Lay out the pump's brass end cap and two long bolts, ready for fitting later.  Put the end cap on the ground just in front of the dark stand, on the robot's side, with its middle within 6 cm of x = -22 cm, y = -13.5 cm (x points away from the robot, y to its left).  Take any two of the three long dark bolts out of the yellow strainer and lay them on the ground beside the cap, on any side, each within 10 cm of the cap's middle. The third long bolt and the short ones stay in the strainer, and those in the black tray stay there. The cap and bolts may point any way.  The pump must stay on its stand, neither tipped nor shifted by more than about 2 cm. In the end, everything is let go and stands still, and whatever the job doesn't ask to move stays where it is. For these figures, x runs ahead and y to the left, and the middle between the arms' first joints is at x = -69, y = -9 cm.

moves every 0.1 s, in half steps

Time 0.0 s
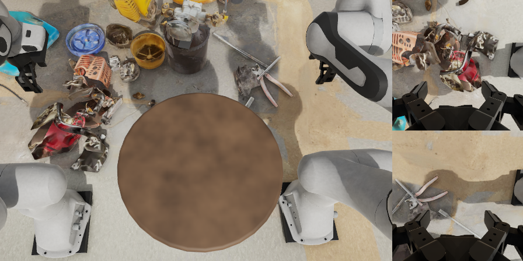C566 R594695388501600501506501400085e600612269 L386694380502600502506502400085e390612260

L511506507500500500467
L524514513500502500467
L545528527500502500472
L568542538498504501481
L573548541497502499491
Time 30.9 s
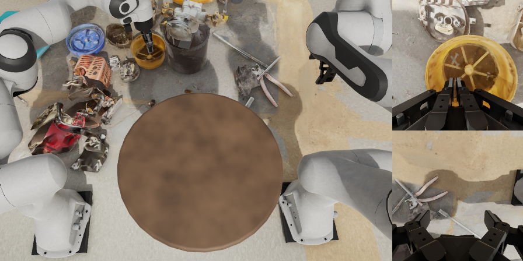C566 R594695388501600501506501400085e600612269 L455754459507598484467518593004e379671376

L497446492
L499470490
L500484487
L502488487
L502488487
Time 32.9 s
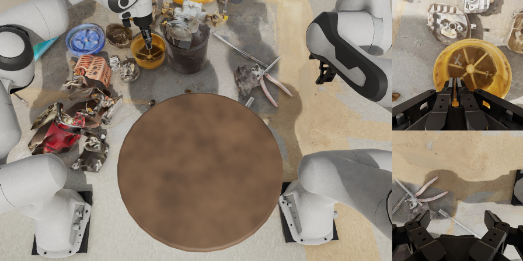C566 R594695388501600501506501400085e600612269 L455749458505598483467518593004e378667375

L501498472
L499498441504498499496
L497494418506496500496
L492490410507496502496
L494492403510496505496e424458469
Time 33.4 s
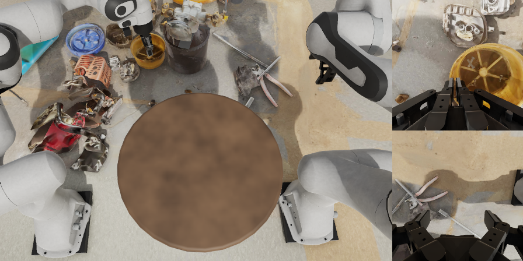C566 R594695388501600501506501400085e600612269 L456749448507598484464518592004e371663373

L500494401513494506496e432458468
L508496400515494507496
L525504407517494507496
L539508417517494507496
L549510428518494509496
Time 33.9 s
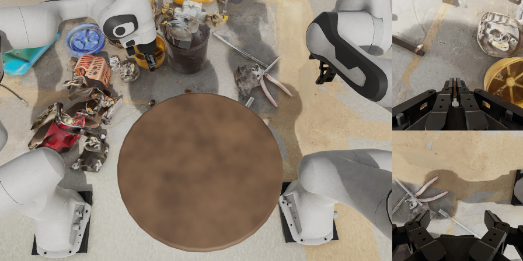C566 R594695388501600501506501400085e600612269 L460751429505599488459513590004e364658369

L562514447520494508496
L572518463520496508496
L583522476519496506496
L580538485517496507496e575492515
L570546495515496506496e575498516
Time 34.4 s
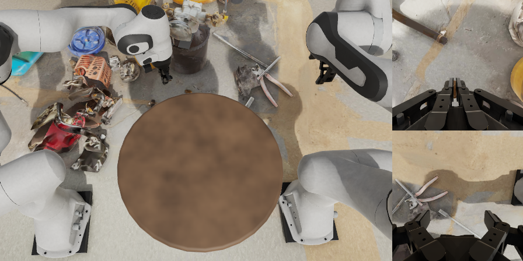C566 R594695388501600501506501400085e600612269 L473757419503600493455507589004e370657370

L556548504515498506496
L543536515515498506496
L531530523514500504496
L524526526511500502496
L520524527509502501496
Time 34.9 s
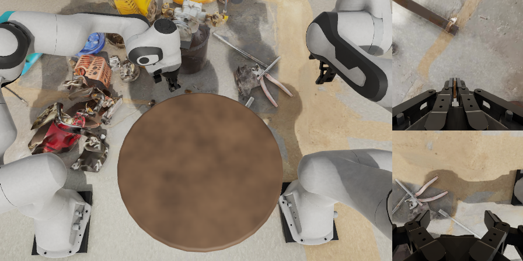C566 R594695388501600501506501400085e600612269 L479765416500600496453503588004e378657372

L519522525509502501496
L521522524508502499496
L524520521508502499496
L524522519506502500496
L524522519506502498496
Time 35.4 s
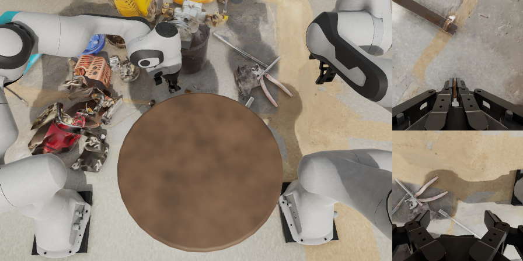C566 R594695388501600501506501400085e600612269 L478768417499600497453502588004e379658372

L524522519506502498496
L524518521506502498496
L524514519506502498496
L524508519506502498496
L524506519506504498496
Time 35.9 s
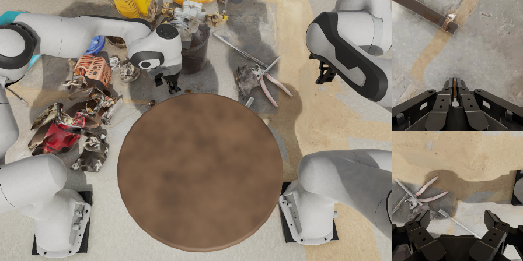C566 R594695388501600501506501400085e600612269 L478769417499600497453502588004e380659373

L524506519506504498496
L524506519506504498496
L522506516
L516506509
L508504506
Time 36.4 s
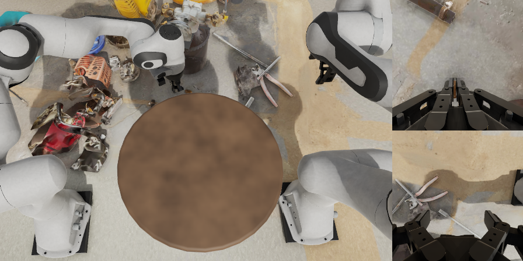C566 R594695388501600501506501400085e600612269 L482770419500600500454500589004e381661374

hold
L496498501
L496496499
L495494498
L495496498
L495496498
L495496498
L495496498
L495496498
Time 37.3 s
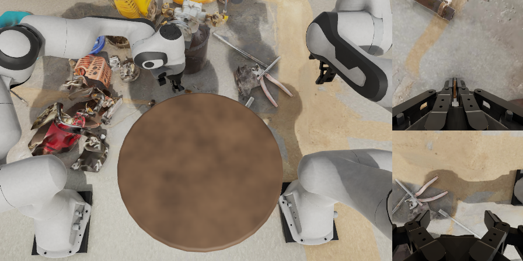C566 R594695388501600501506501400085e600612269 L482771419500600500454500589004e382662374

L495496498
L495496498
L496496499
L496498499
L497498497
L497498497
L499498496500500500514
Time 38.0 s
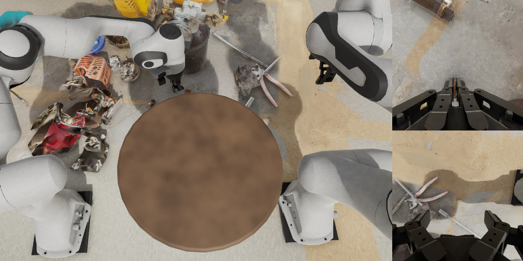C566 R594695388501600501506501400085e600612269 L482770419500600500454500589005e381662374

L499498496500500500512
L497498499500500500510
hold
hold
hold
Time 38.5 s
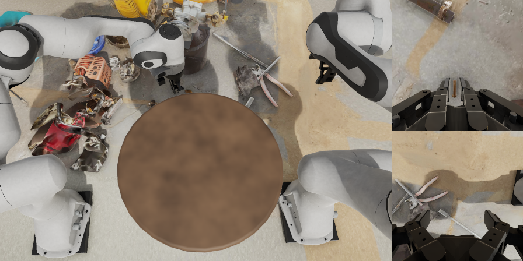C566 R594695388501600501506501400085e600612269 L481770419499600500454500589016e381661374

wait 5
L502484499
L502468499
L492428503499494498500
L481394506497488499500
L444386521498474501500
L411390537496462501500e445418456
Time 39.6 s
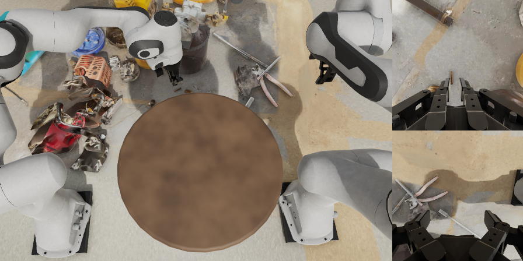C566 R594695388501600501506501400085e600612269 L479756422502600499448502585016e377656371

L397422544496456501500e445432457
L395450545496454501500
L412472539496458499500
L433484544495460498500
L449488554494458496500
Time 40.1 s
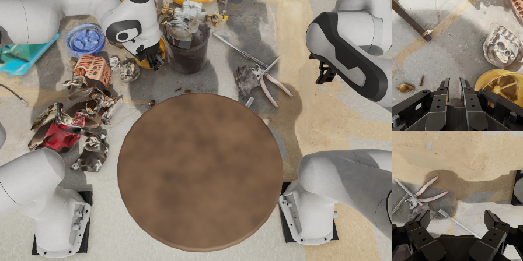C566 R594695388501600501506501400085e600612269 L460747431502600498429503570016e368647365

L459490560496460495500
L470494578497460497500
L478500590497462497500e527518518
L485506598496460495500
L499508577495470498500
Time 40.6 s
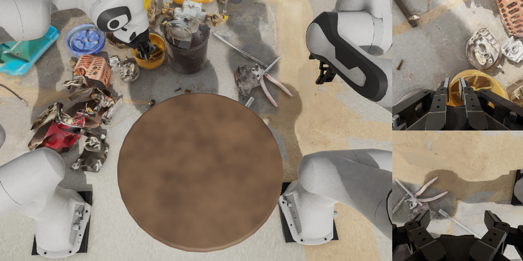C566 R594695388501600501506501400085e600612269 L452745444504600498415505553016e367649366

L507524576497476497500
L511542576495478498500
L511554581494478496500
L513574563494482496500
L514584542492488496500
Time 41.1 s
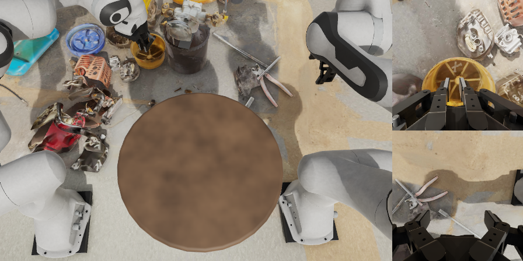C566 R594695388501600501506501400085e600612269 L450750456505600499410505544016e371654369

L515584525494492496500
L517570519497494497500
L517560519e525538519
L515550520e524532515
L513546521
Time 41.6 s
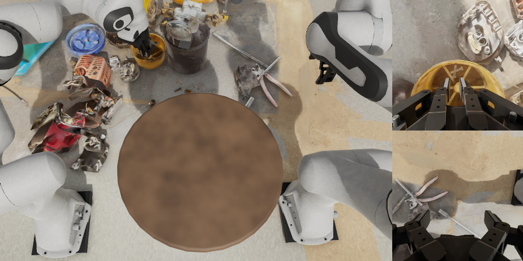C566 R594695388501600501506501400085e600612269 L450760456506600497410507542016e373659372

L514540516
L514538516
L514534516
L514536516
L514538516
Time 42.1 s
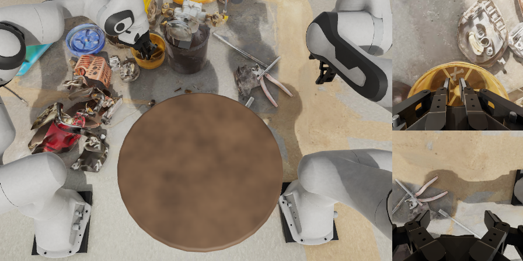C566 R594695388501600501506501400085e600612269 L450763456506600496410507542016e374660372

L514538516
L515534518
L513528519
L513524521
L513522521
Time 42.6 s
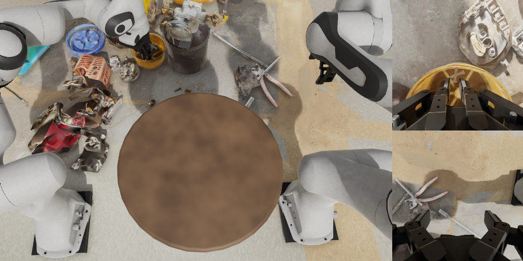C566 R594695388501600501506501400085e600612269 L450765456506600496409507542016e374661373

L513522519
L512520515
L510516509
L504508507
L499502504
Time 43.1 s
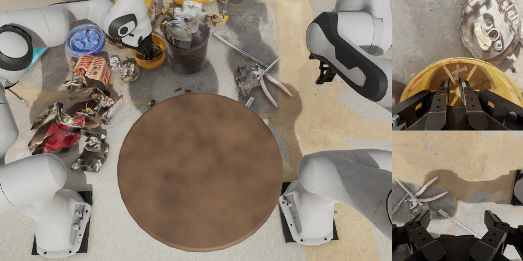C566 R594695388501600501506501400085e600612269 L452768458506600497409507541016e376664374

L497496503
L496494501
L497494499
L499496496
L498496494
L498496494
L498496494
L498496494
L498496494
L499500496
L497504497
L497510497
L497516497
L497520499
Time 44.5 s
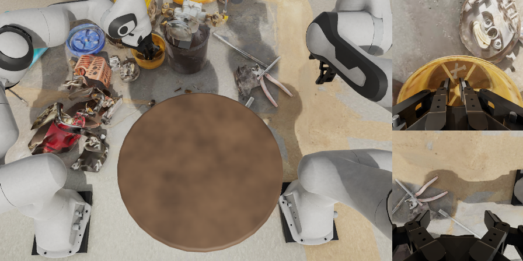C566 R594695388501600501506501400085e600612269 L452768458506600497409507541016e376665374

L497524499
L500520500
L503518501
L505516502
L505514502
L503514503
L503514503
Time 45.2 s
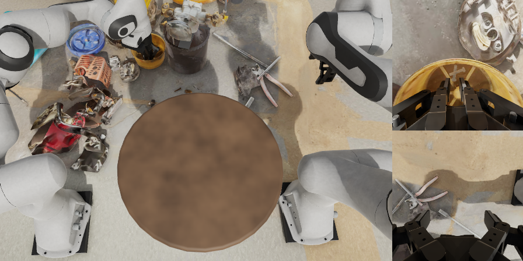C566 R594695388501600501506501400085e600612269 L452770458506600497409506541016e376665374

L503512503
L503508501
L503504503
hold
hold
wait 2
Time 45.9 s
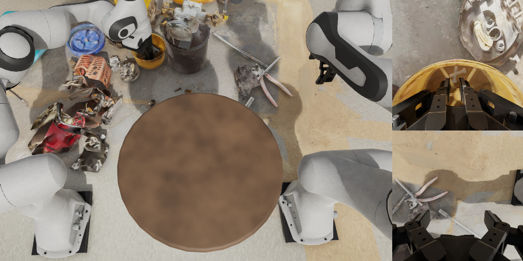C566 R594695388501600501506501400085e600612269 L452771458506600497409507541016e376666374

L501502502500500500484
L501502502500500500484
L498500501500500500488
L498502501498500501492
L497502499498500501492
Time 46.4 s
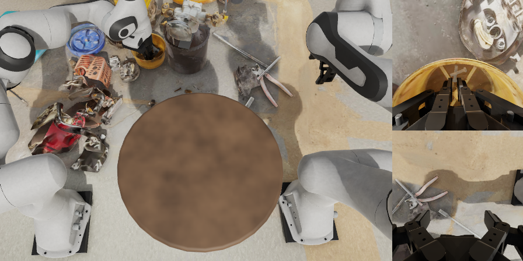C566 R594695388501600501506501400085e600612269 L452771458506600498409507541008e376666374

L497500499498500501492
L499500496
L499500496
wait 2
L499496496
L499494496
L501490497
L503488497
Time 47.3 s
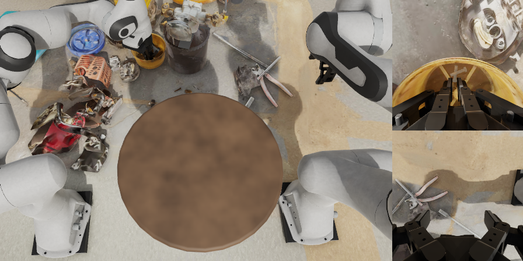C566 R594695388501600501506501400085e600612269 L452771458506600497409506541008e376666374

L508484497
L509478497
L509468497
L508456497
L503440497
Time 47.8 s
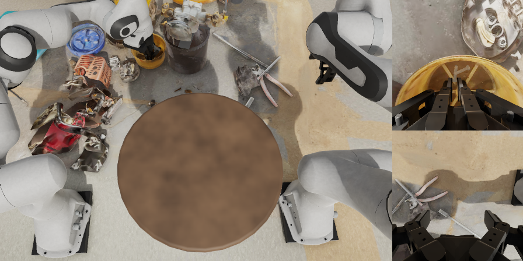C566 R594695388501600501506501400085e600612269 L453769459506600497409506541008e377665374

L499428496
L494410494
L490396491
L488392489
L487394486
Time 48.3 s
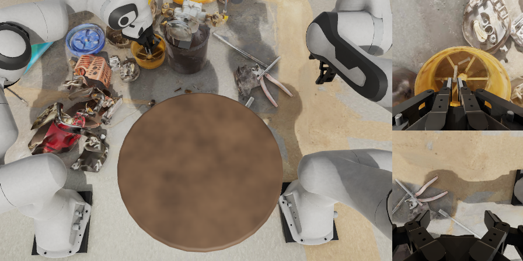C566 R594695388501600501506501400085e600612269 L454757460506600498409507540008e377661373

L488422483
L489448480
L490470478e492462484
L492480477
L490484478
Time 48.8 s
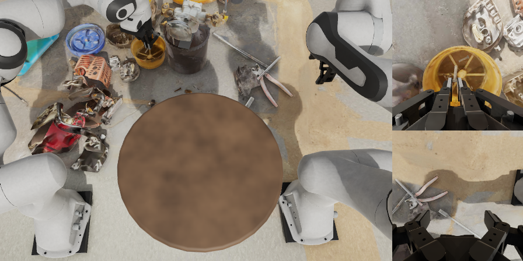C566 R594695388501600501506501400085e600612269 L454751460507600497409507540008e376657372

L488484483
L488486489
L492490494
L497496499
L503502503
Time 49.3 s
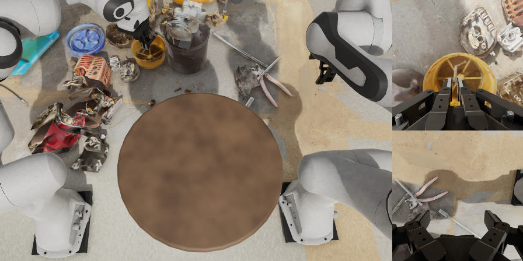C566 R594695388501600501506501400085e600612269 L452748457505600496409506541008e375654370

L506504504
L506504506
L506504504
L506502504
L506502504
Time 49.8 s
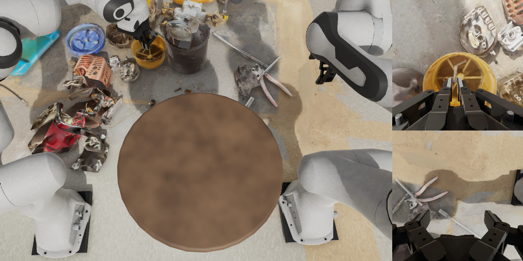C566 R594695388501600501506501400085e600612269 L452749458506600497409506541008e375653370

L505502502
L505502502
L505502502
L509502489
L512502475
L517500445500506500492
L521498419500510500492
L516492412501510502492
L512488405504512505492
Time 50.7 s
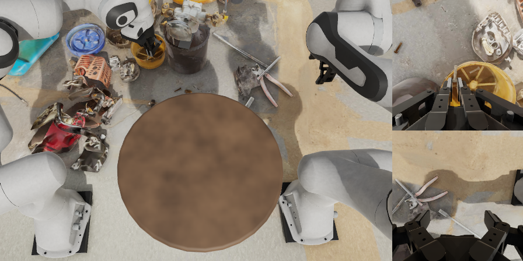C566 R594695388501600501506501400085e600612269 L458750448508600495412509546008e374651369

L509486404506514506492
L509488402507514508492
L516494404508516510492e497440465
L521500406510518509492e507446470
L527502412510520509492
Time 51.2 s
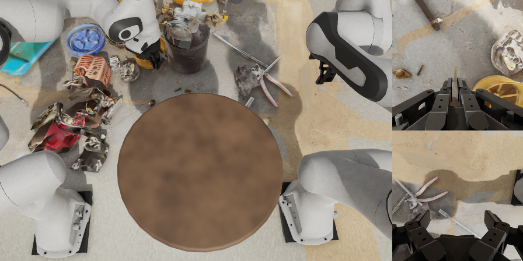C566 R594695388501600501506501400085e600612269 L464750432507600494418509556008e374645366

L536508420510520509492
L545512428510520511492
L552514436511520509492
L558518442511518509492
L562522447511518509492
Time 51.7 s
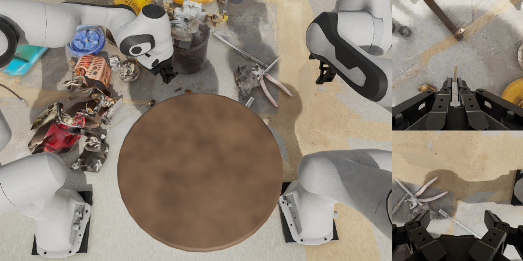C566 R594695388501600501506501400085e600612269 L475753418504600495426506567008e379643365

L560526454511516509492
L555542464511514507492
L547552471510510505492
L540556480507506502492e542520513
L530550488504502501492e534522512
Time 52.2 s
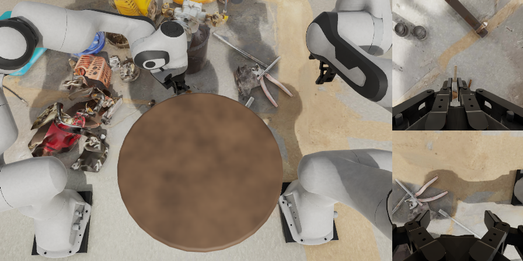C566 R594695388501600501506501400085e600612269 L485760409500600497433502574008e387645367

L520546497
L514538504507498502492
L511534509507498502492
L512530511506498500492
L512526511
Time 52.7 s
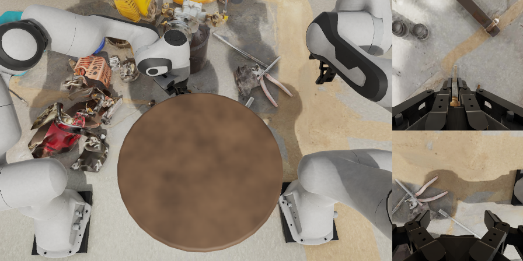C566 R594695388501600501506501400085e600612269 L486767408500600498433502574008e391647368

L512524511
L510524511
L510524511
L510522511504498501492
L510516511504498501492
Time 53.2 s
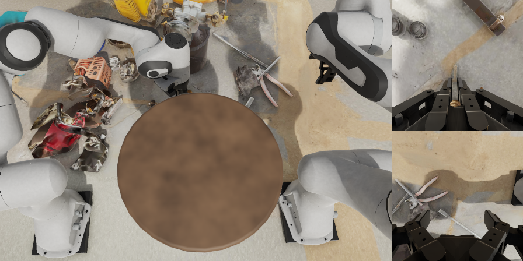C566 R594695388501600501506501400085e600612269 L487770407500600497433502574008e391649369

L508512512506498500492
L508508512507498502492
L508506512507498502492
L508506510507498502492
L506506511507498502492
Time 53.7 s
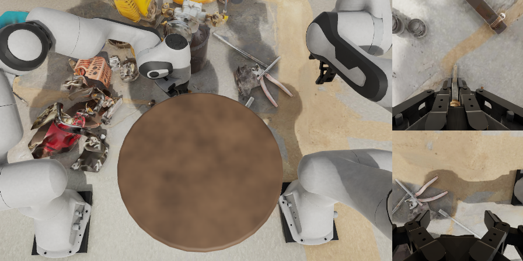C566 R594695388501600501506501400085e600612269 L487770408500600499433501574008e392649369

L505506509
L504504505
L501504504
hold
hold
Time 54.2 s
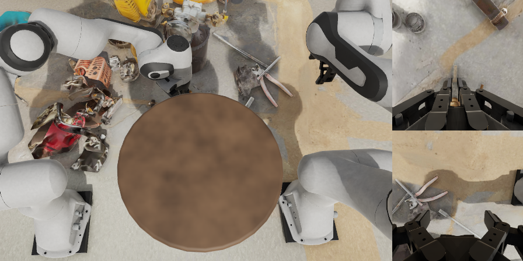C566 R594695388501600501506501400085e600612269 L488771409500600501432500574008e392650370

hold
hold
L497498499498500501514
L497498499498500501514
L497498499498500501513
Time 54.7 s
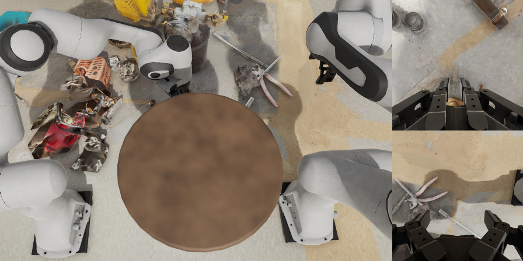C566 R594695388501600501506501400085e600612269 L488771409500600501432500574020e392651370

hold
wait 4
L501498497
L501498497
L501498497
L501482497
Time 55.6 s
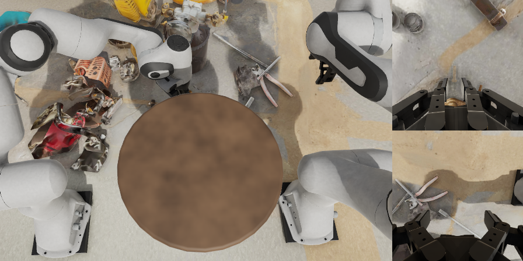C566 R594695388501600501506501400085e600612269 L488771409500600500432499574022e392650370

L501468497
L503430501504500494500
L502396506511502488500
L497370510516502486500
L492358507520502485500
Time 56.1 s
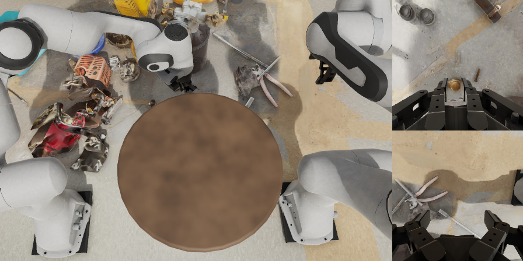C566 R594695388501600501506501400085e600612269 L492757411507600503432503573022e388646368

L485384501519502487500
L483414493516502492500e482414441
L481456488509502497500e495436453
L482482485506502500500
L482496485
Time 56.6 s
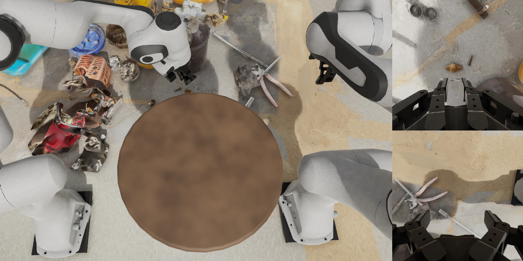C566 R594695388501600501506501400085e600612269 L492743412511599509432501573022e385637362

L483502489
L484504491
L485502493
L485500494
L487498498
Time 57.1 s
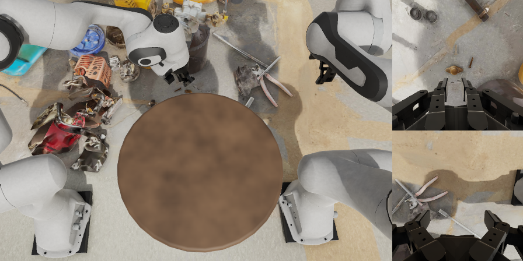C566 R594695388501600501506501400085e600612269 L491744411512599510432501573022e385635360

L494498500
L498498501
hold
L504502499
L504502501
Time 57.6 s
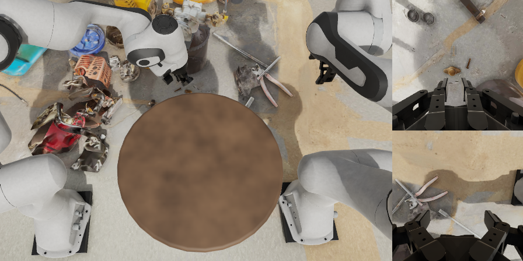C566 R594695388501600501506501400085e600612269 L490743411511599511432499574022e385633359

L504502501
L504502501
L504502501
L504502501
L504502501
L504502501
L504502501
L504502501
L504502501
L504502501
L504502501
L505500502
L503500503
L503498503
